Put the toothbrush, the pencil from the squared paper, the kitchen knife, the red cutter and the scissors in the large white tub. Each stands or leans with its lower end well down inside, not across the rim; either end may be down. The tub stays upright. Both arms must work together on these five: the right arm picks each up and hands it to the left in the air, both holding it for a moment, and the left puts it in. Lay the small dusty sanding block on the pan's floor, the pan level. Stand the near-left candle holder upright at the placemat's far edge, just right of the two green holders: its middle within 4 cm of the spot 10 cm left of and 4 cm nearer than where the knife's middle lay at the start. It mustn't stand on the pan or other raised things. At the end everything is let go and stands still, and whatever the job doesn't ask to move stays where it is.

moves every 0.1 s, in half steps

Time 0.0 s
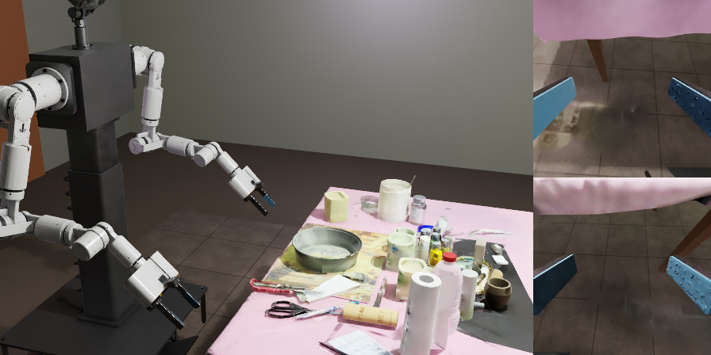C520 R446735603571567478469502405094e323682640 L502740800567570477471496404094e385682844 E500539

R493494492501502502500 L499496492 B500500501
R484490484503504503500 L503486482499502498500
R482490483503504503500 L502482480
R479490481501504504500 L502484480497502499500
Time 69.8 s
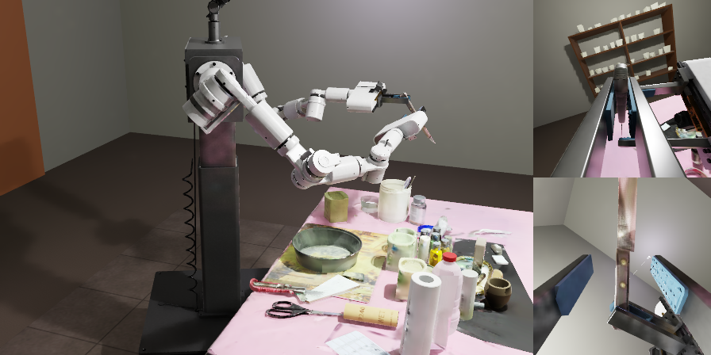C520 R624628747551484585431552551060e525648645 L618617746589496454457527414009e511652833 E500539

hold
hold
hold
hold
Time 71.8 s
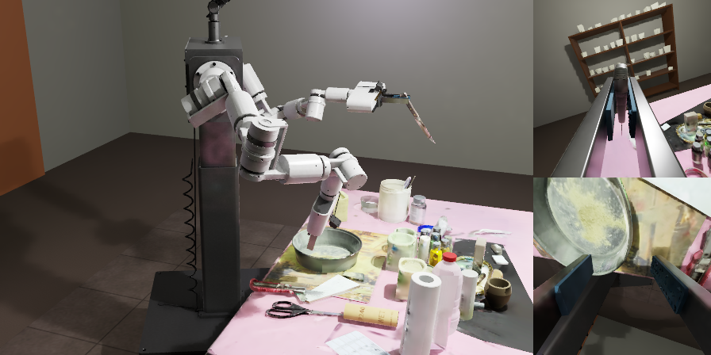C520 R529702646483593533463525410060e489617581 L618617747589496454457527414009e511652833 E500539

R400508324449484513500e456436469
R428496371463490510500e467452480
R460494424478496507500e483470489
R486496473492498504500e496490498
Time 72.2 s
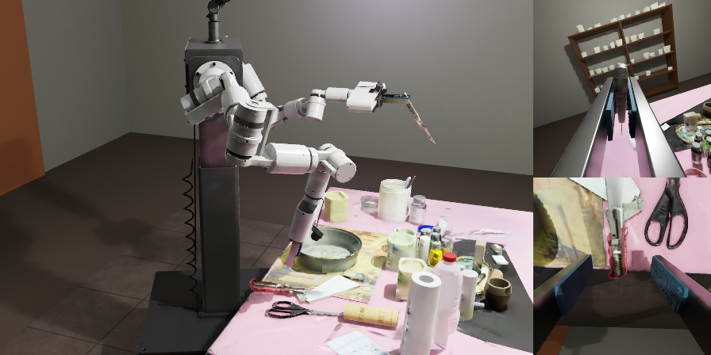C520 R515702622475597509469501405060e483608577 L618617746589496454457527414009e511652833 E500539

R500498496
hold
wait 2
L502502502e502498500
L508508500500500504492e508492500
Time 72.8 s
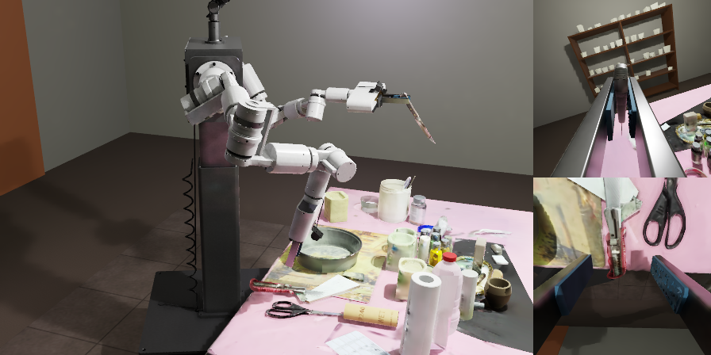C520 R515702622475597508469500405060e483608577 L618618746589496454457527414009e512651833 E500539

L516514499501500510492e514484501
L522522501503500516492e522476503
L526530501503500520492e526472505
L530534504503500522492e528466506
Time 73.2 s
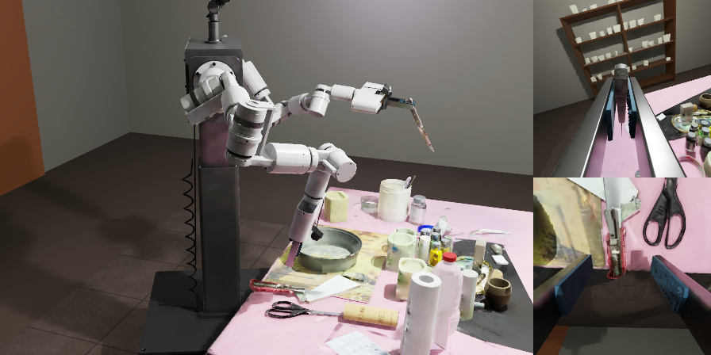C520 R515702622475597508469500405060e483608577 L623623747588509454453523414009e516646834 E500539

L528538504503500524492e530462508
L524540503504502526492e532456508
L520542505506502528492e532452508
L516540507506500530492e532448506
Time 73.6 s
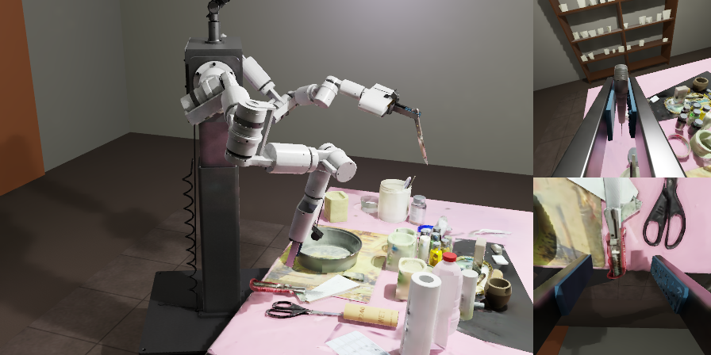C520 R515702622475597508469500405060e483608577 L628633748584529454449516416009e523637835 E500539

L510538509506502530492e530448506
L502534508504502530492e528448508
L496530508504502530492e524448507
L491524510504504526492e522452507
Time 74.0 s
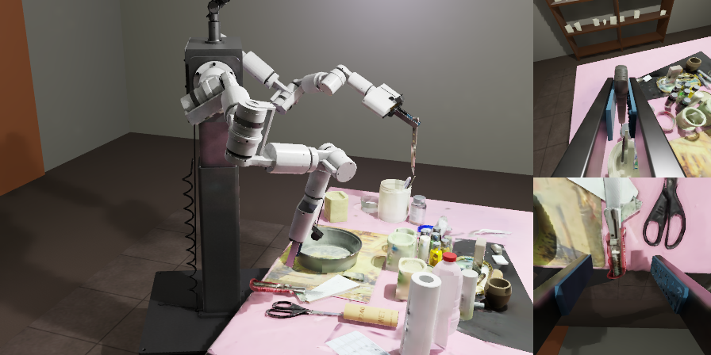C520 R515702622475597508469500405060e483608577 L627641749574549454444507417009e529626836 E500539

L486518507503504522492e518458507
L484514507503502520492e514462505
L486508505503502518492e512466501
L490504503501502512492e508474500
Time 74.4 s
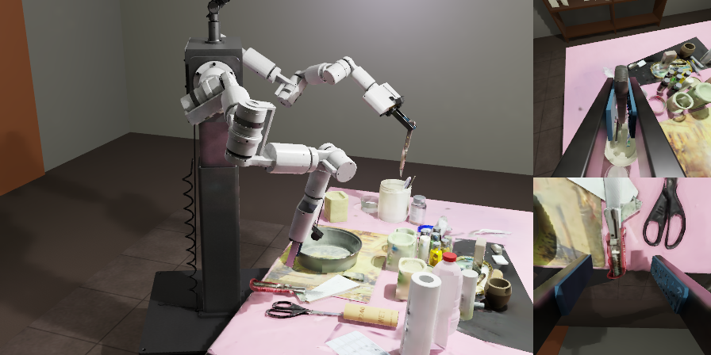C520 R515702622475597508469500405060e483608577 L624644751565561454442501419009e532619837 E500539

L494502502502500506492e504486502
Le502494498
hold
hold
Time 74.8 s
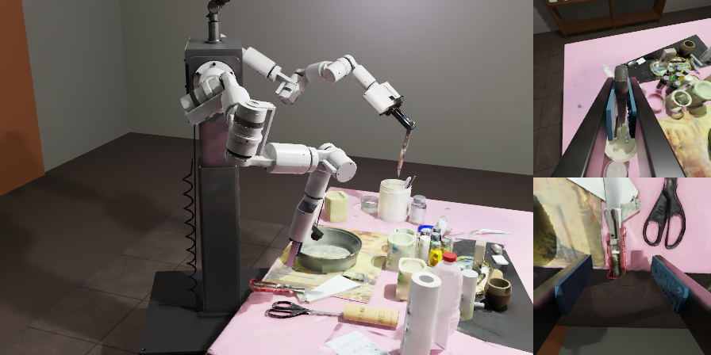C520 R515702622475597508469500405060e483608577 L624644751564562455442500419009e532618837 E500539

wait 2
L500520502e496516504
L500568508e484554507
L491620516e467594508
L479648517e453612511
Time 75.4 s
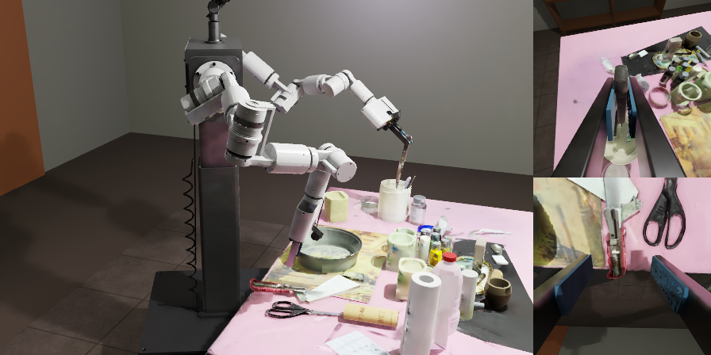C520 R515702622475597508469500405060e483608577 L622661753564562455442500419009e528629838 E500539

L471636516e449600509
L475590511e462566506
L490536503e484526503
L500506500
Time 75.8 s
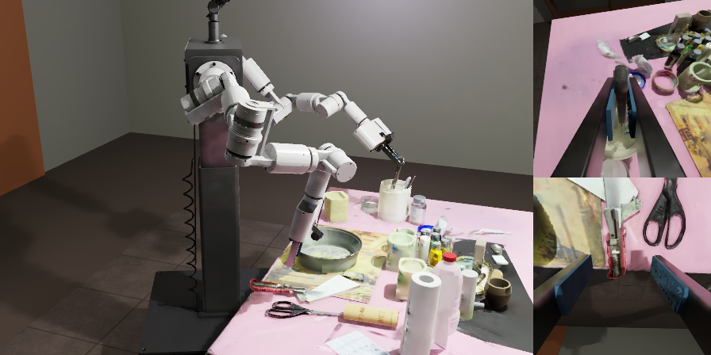C520 R515702622475597508469500405060e483608577 L618678754563563454442500419009e521642839 E500539

hold
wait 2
R490530505e498508502
R465592522498498500500e498534508
R438630538500496500500e497554512
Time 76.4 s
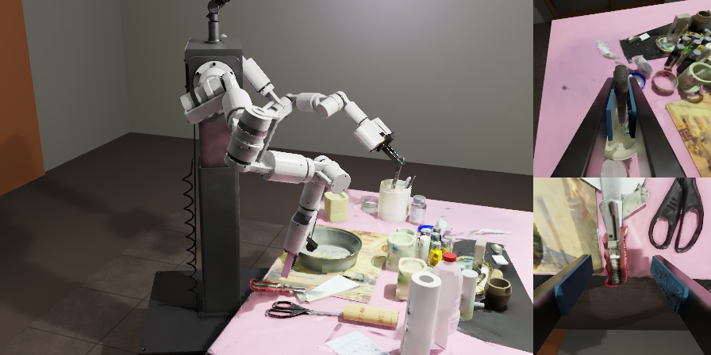C520 R511715625476597507469499405060e483612578 L618678754563563454442500419009e521642839 E500539

R440602537e493544510
R471540516e496518504
R496506504
hold
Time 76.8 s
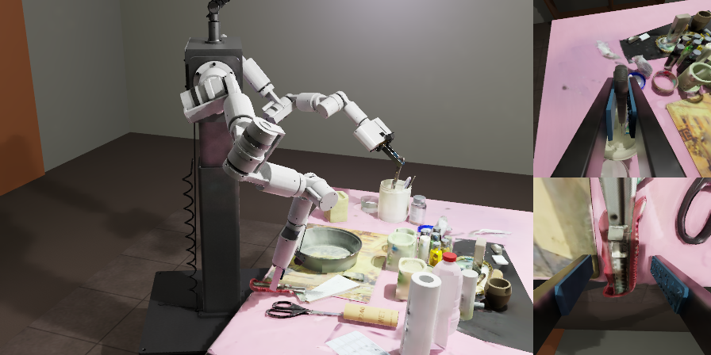C520 R505724628475597508471500404060e482617579 L618678754563562454442500419009e521642839 E500539

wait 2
R500502500 L498500500
R500506500 L498502502
R500506500 L500506502
R500506502 L500504500
R500506500 L498504500
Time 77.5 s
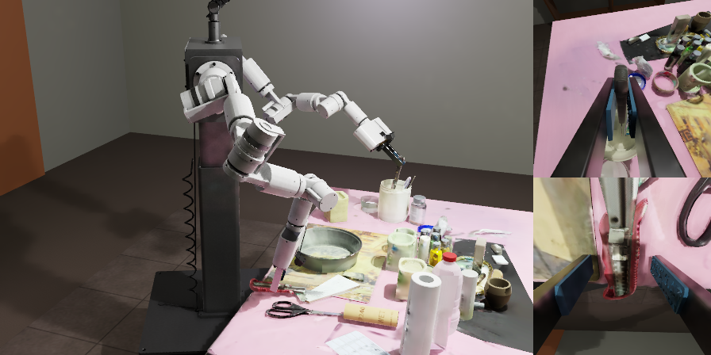C520 R505725629475597508470500404060e482617579 L619677754564562454442500419009e521642839 E500539

R500506500 L498504500
R500506500 L500504500
R500506500 L500504500
R500508500 L498504500
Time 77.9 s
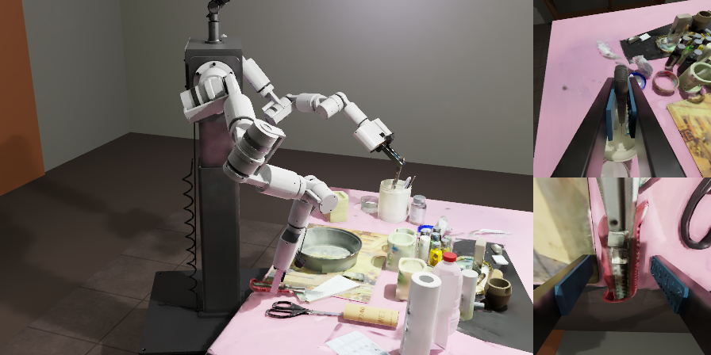C520 R505726628475597508470500405060e482618579 L619678754564562454442500419009e521642839 E500539

R500508502e510492501 L498506502
R500506500e510490501 L498504500
R506504500 L498504500
R502506500 L500504500
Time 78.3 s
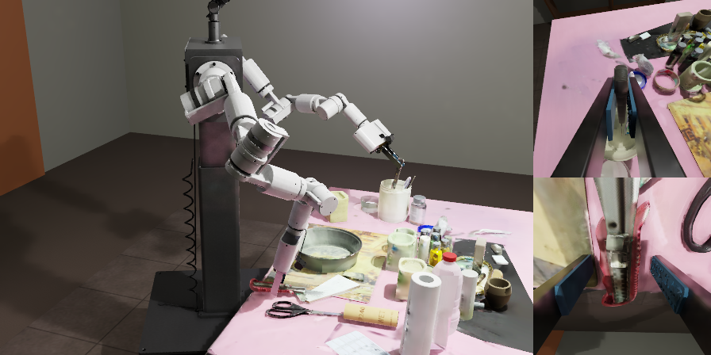C520 R505727628475597508470500405060e484618579 L618679755564562454442500419009e520643839 E500539

R500506500 L500504500
R500506500500498500500 L498504500
R500506502 L498504500498500500492
R500506502 L498504500
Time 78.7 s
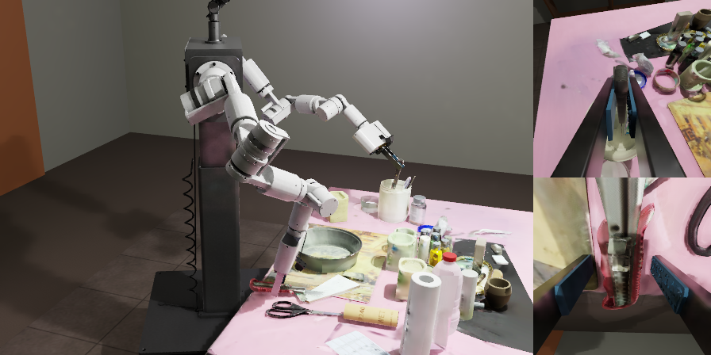C520 R505729629475597508471500404060e484618580 L618680755564562454442500419009e520643839 E500539

R498504500
hold
hold
hold
R500500500500500500460 L500500500500500500529
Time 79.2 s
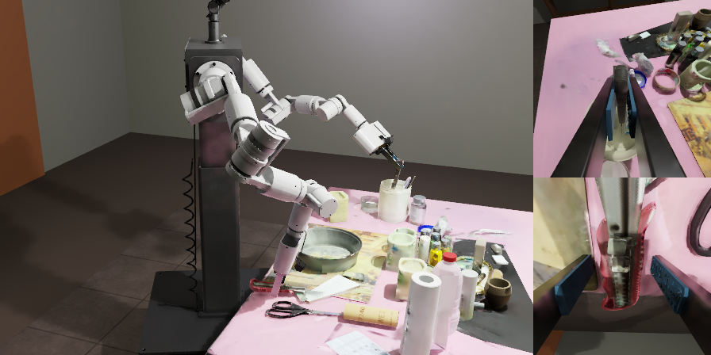C520 R505729629475597508471500404054e484619580 L618681755564562454442500419012e520644840 E500539

R500500500500500500460 L500500500500500500529
R500500500500500500460 L500500500500500500521
R500500500500500500460 L500500500500500500508
R500500500500500500460
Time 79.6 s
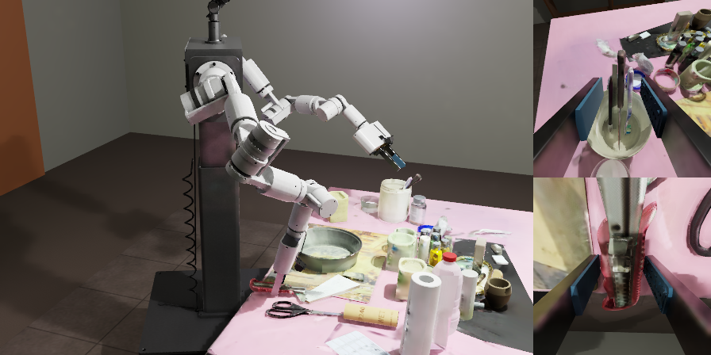C520 R505729629475597508471500404044e484619580 L618681755564562454442500419037e520644840 E500539

R500500500500500500460
hold
hold
hold
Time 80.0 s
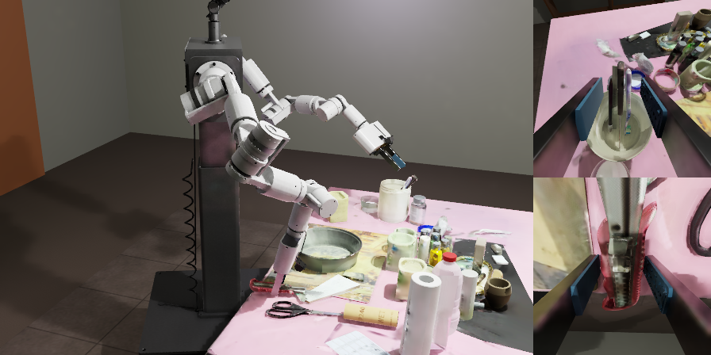C520 R505729629475597508471500404044e484618580 L618681755564562454442500419037e520644840 E500539

R494474504 L490474507500500500521
R488448507 L479448515500500500521
R512440509504508496490 L481442517498500498511
R535440512508516494490 L481442515494502494500
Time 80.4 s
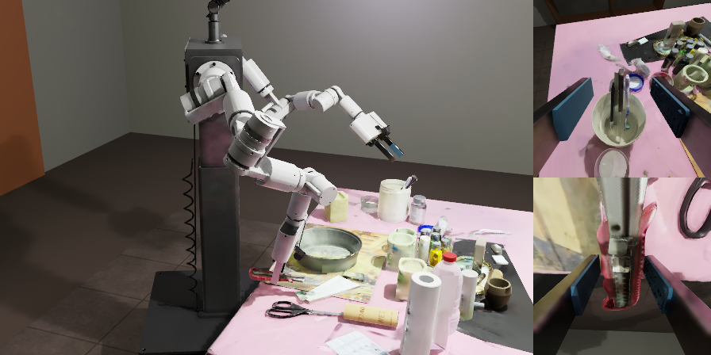C520 R506719630477597511468503405044e483613578 L614670757565560453441499419058e520645844 E500539

R565442516510522495490 L483442511491502489500
R585442519512526495490 L487442509487500485500
R591440521514528493490 L490444507483500481500
R591440521516528495490 L490444505483502479500
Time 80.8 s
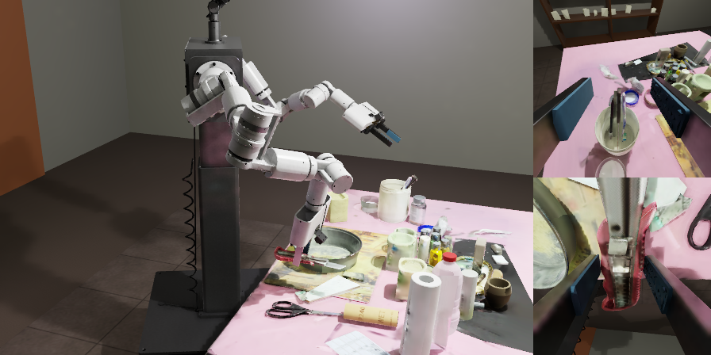C520 R524706635485596524450514414044e484610578 L611657759571546446440498420058e516650849 E500539

R591440519516526495490 L490444503483502479500
R591440521516526495490 L490442503481500479500
R589440523516526499490 L490442503479500479500
R591440523518526499490 L490444503481502479500
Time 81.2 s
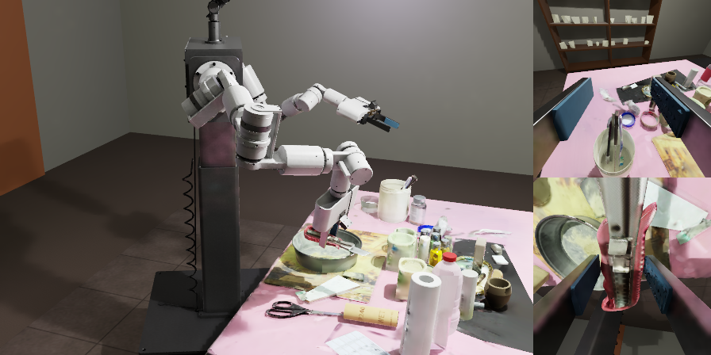C520 R544693639493592538434524429044e489611579 L609643759576525440439496421058e509657852 E500539

R591440523518526499490e533502514 L490444505481502477500
R591440521518526499490e537504516 L492442506481500477500
R593438523518526499490 L490442503481500479500
R589440523520524501490 L490440503481502479500
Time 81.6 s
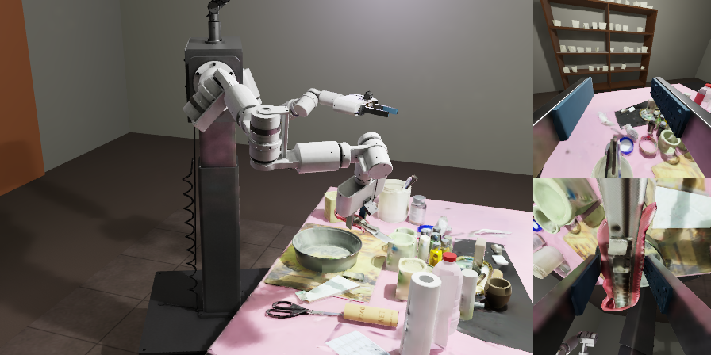C520 R564681643502586551421533448044e497613583 L607630760578503438438495422058e502663851 E500539

R551466515512512501490 L494468502489502487500
R512490507 L498496500
hold
hold
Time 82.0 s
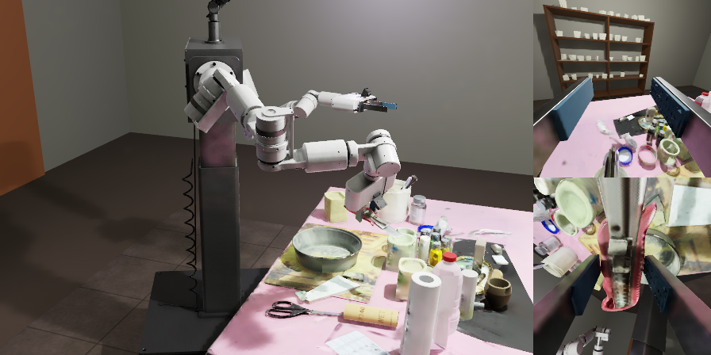C520 R569678645504584554420535451044e501614585 L607628761578498437437495422058e500664851 E500539

hold
R509498515504500498490e504504502
R533492558515498491490e517518515
R561480614529498484490e534538532
R583464661541500480490e549554551
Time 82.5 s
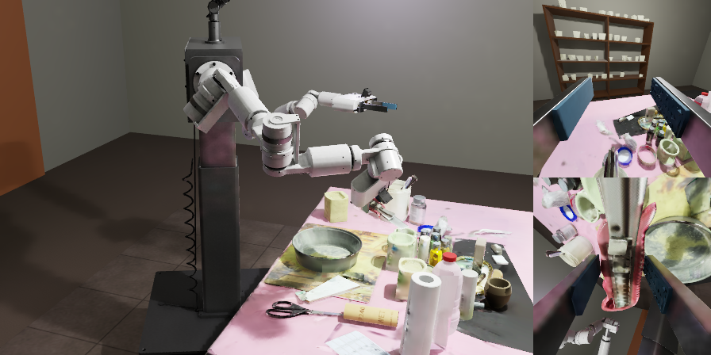C520 R578674662511574566423548458044e505620590 L607628760578498437437495423058e500664850 E500539

R595444694551502479490e558566569
R600422712559506479490e561574588
R598402714563510482490e556576603
R593388704567516486490e550576615
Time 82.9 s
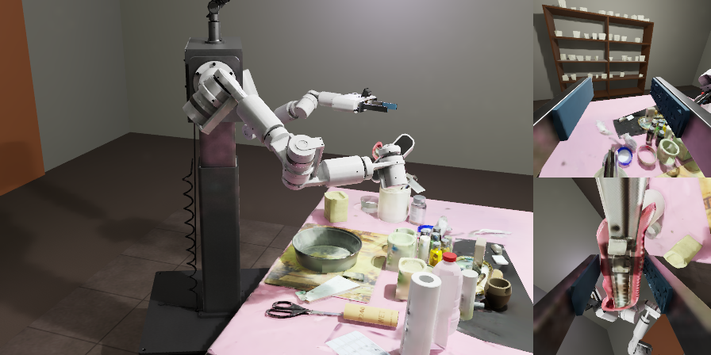C520 R600656707525535590431572491044e517635610 L607628760578498437437495423058e500664850 E500539

R588386683566522494490e539570622
R579394655562522504490e529560626
R569408626556522509490e519550623
R558428600547522513490e508540611
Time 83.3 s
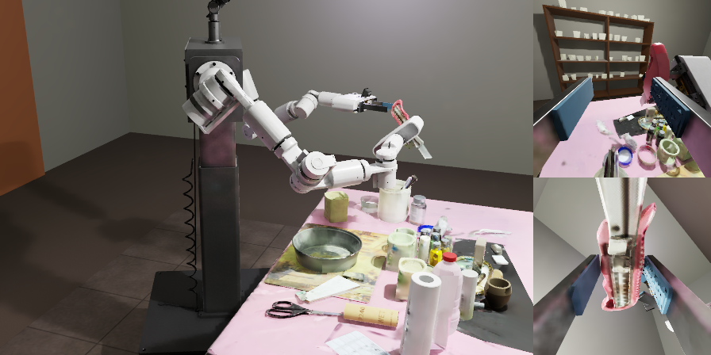C520 R617634738541495591432565534044e523647635 L607628760578498437437495423058e500664850 E500539

R548450575537520514490e501528594
R533468552527514514490e498518572
R518484529516508509490e498510542
R505494512506502502490e499502516
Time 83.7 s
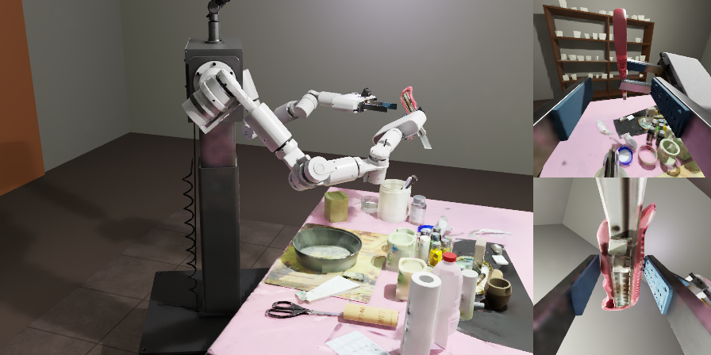C520 R623628748550484585431552550044e523651648 L607628760578498437437495422058e500664850 E500539

hold
hold
hold
hold
L527474484
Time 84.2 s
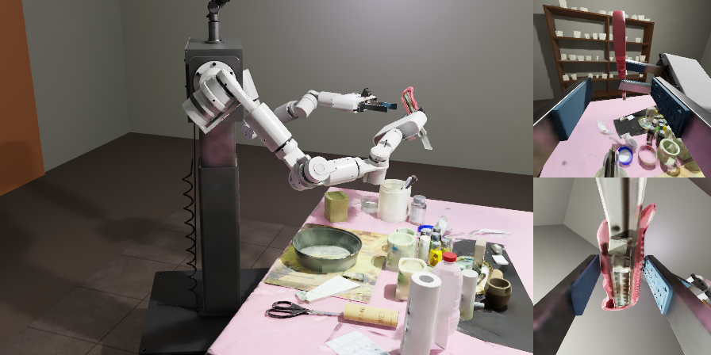C520 R624629748550484585431552551044e523651649 L608628760578498437437495422058e502663850 E500539

L554450465500498502500
L561436460
L559436458e566430470
L534462476e541456488
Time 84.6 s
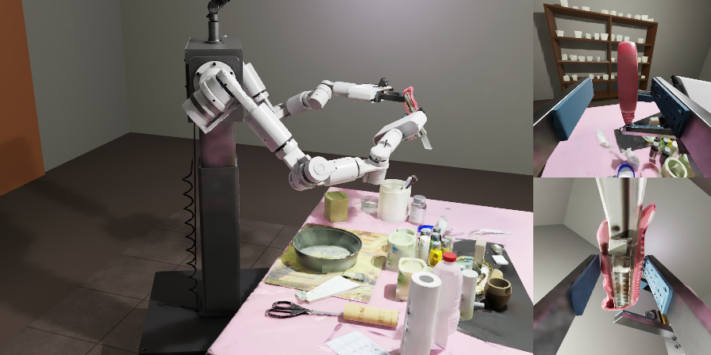C520 R624629747550484585431552551044e523651649 L620616753579498438438494422058e513652843 E500539

L508488496
hold
hold
hold
L500500500500500500460
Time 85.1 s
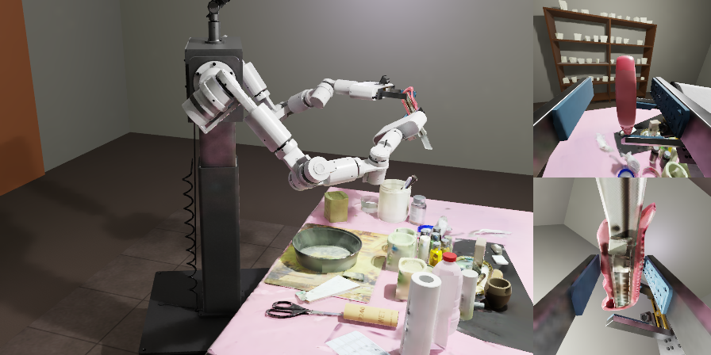C520 R624629747550484585431552551044e523651649 L621615752578498438438494422052e514651843 E500539

L500500500502500500460
L500500500502500500460
L500498498500500500467
L500500500500500500480
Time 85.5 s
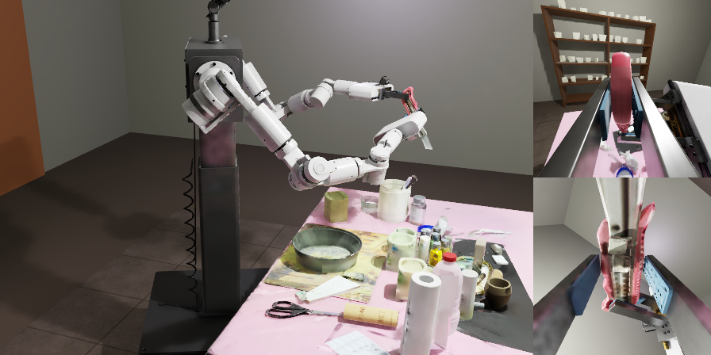C520 R624629747550484585431552551044e523651649 L620616751578499438438494422015e514651843 E500539

L500500500500500500486
L500500500500500500487
L500500500500500500487
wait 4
R500500500500500500535
R500500500500500500535
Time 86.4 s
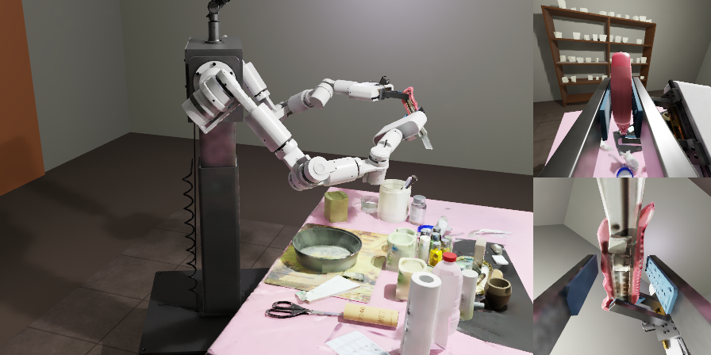C520 R624629747550484585431552551056e523651649 L620616751578499438438494422014e514651843 E500539

R500500500500500500529
R500500500500500500515
hold
hold
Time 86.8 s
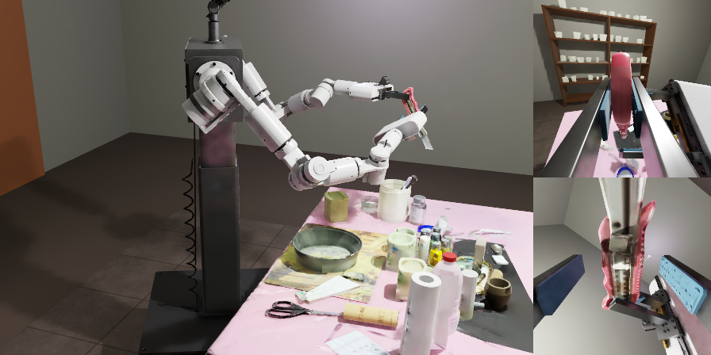C520 R624629747550484585431552551078e523651648 L620616751578499438438494422014e514651843 E500539

hold
R496504496496500498500e500500492
R489520483486498491500e498498472
R476542465471496482500e495494448
R463566444457492475500e489490421
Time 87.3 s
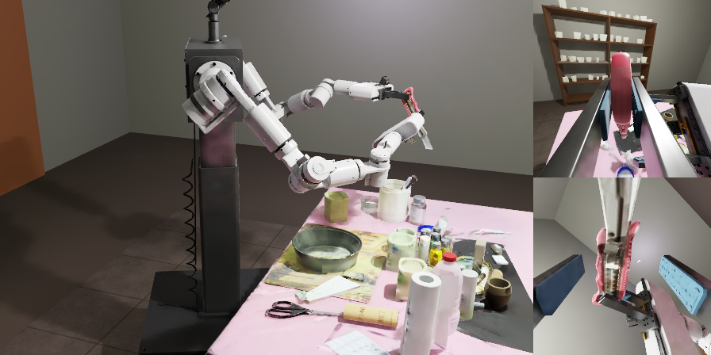C520 R619634743546492588436566540078e522650640 L620616752578499438438494422014e514651843 E500539

R453590423448488469500e484480403
R440618398438484468500e475472386
R426640373428480472500e466460376
R415654343421476473500e456448371
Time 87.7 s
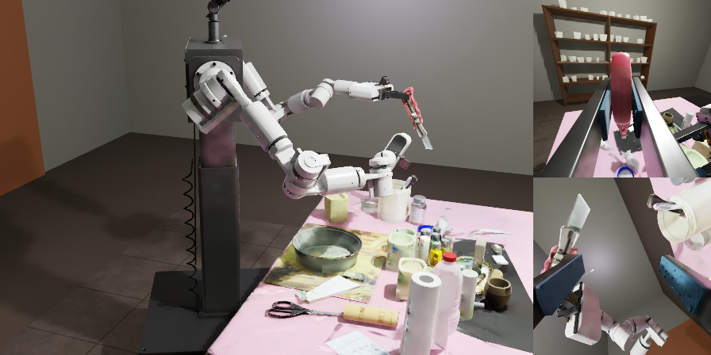C520 R604661719535528589453588492078e516642616 L620616752578499438438494422014e514651843 E500539

R403662310417474479500e444436372
R389660281415472487500e433424378
R377646254414470493500e427414387
R366620237418470501500e420408403
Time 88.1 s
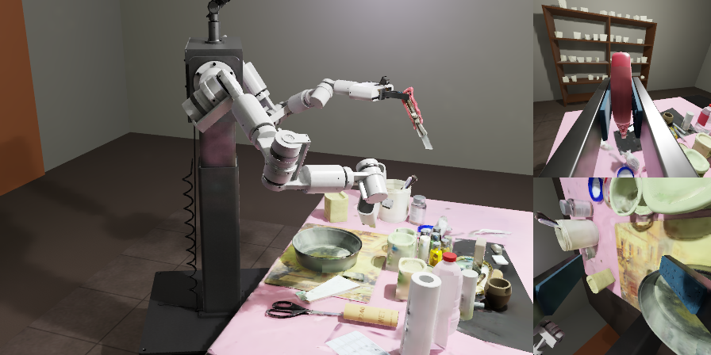C520 R579694671522575562470566431078e502626591 L620616752578499438438494422014e514651843 E500539

R358590235423472507500e419406419
R356558241429476514500e420406435
R358528265439478518500e427410451
R370504294449482517500e432420466
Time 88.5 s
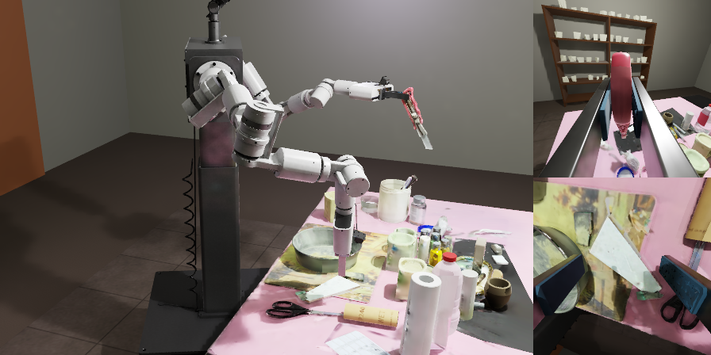C520 R548705618504598520482521404078e486607578 L620616751578499438438494422014e514651843 E500539

R392490335459488516500e443434477
R417486381469492514500e461452488
R454488433482496507500e476474493
R483494477494500502500e490490497
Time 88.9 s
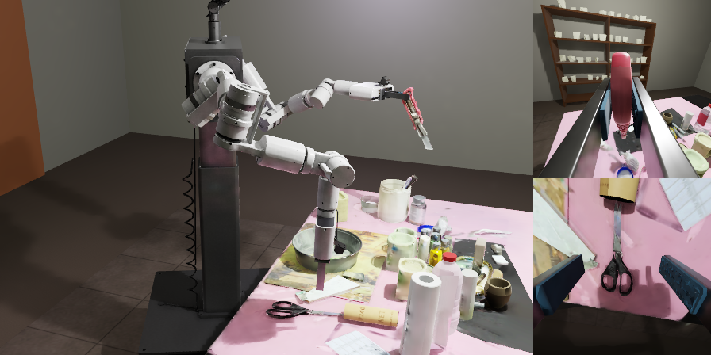C520 R532703596496600501487500401078e477598575 L620616751578499438438494422014e515651843 E500539

R496500496
hold
hold
hold
L508504500502498502490e504494496
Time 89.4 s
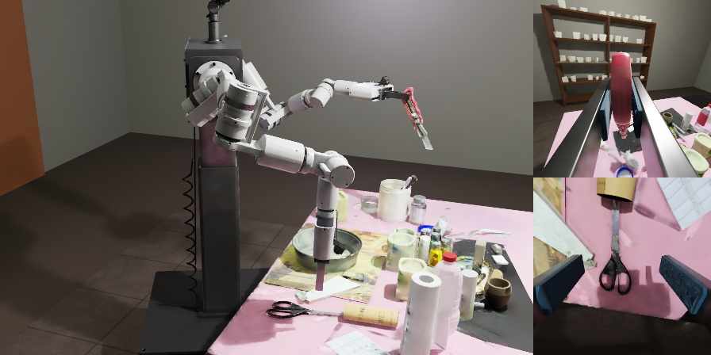C520 R532703596495600501486500401078e477598575 L621616751578500438438494422014e515650842 E500539

L526518499509496513490e521474491
L542532498519494523490e537448484
L544538497524494531490e547426479
L534544500528494536490e551412477
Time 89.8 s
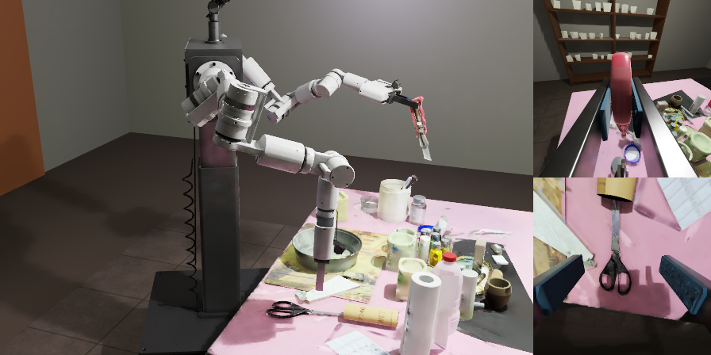C520 R532703596495600501486500401078e477598575 L629625752579524444443495418014e523638839 E500539

L514544501532498540490e548404475
L492534504534502538490e540400472
L476522507528502534490e529410476
L472514506522502527490e519430481
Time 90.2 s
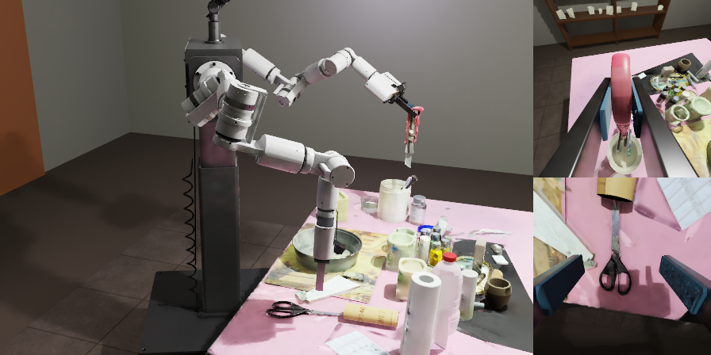C520 R532703596495600501486500401078e477598575 L627632753567557453443499418014e530620834 E500539

L478506505515502517490e509456488
L490500501504502506490e502484496
hold
hold
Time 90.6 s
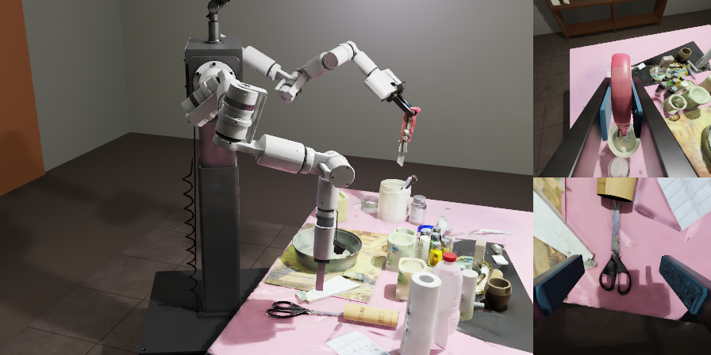C520 R532703596495600501486500401078e477598575 L625632754564562455443499418014e531617833 E500539

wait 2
L504526504e496520504
L507592516500498500490e483566515
L499662526e464612528
L480696529e448632533
